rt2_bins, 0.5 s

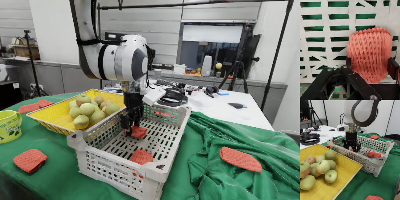R 535 -38 41, 1 0 -100, -100 -3 -1, 59. Camera 93 -297 357, 86 38 -34, 42 -91 5

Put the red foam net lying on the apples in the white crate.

0 128 128 128 128 128 128 39
